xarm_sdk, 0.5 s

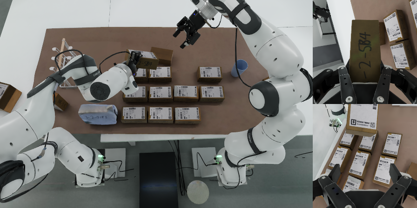R 498 -89 350, -37 64 -67, 92 32 -21, 88. L 404 99 334, 75 -30 -59, -53 26 -81, 55. Camera -140 10 1135, 37 1 -93, -1 -100 -1
right.set_servo_cartesian([498.0, -88.9, 350.4, -162.5, -45.2, 96.3])
right.set_gripper_position(850)
left.set_servo_cartesian([403.8, 98.8, 333.9, -126.3, 2.0, -113.7])
left.set_gripper_position(527)

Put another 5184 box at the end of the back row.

right.set_servo_cartesian([498.0, -88.7, 350.6, -162.4, -45.2, 96.2])
left.set_servo_cartesian([411.2, 54.8, 289.6, -121.4, 25.1, -125.5])
left.set_gripper_position(144)
